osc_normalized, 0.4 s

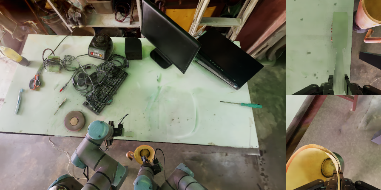R 196 49 -28, 19 -6 -98, -88 -46 -14, 5. L 353 273 52, 0 3 -100, -100 -4 0, 22. Camera 321 58 948, 31 5 -95, 6 -100 -3

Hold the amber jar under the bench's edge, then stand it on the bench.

[-0.001, 0.001, 0.145, 0.000, 0.000, 0.000, 1.00, 0.061, 0.129, -0.007, -0.001, 0.001, -0.021, 1.00]
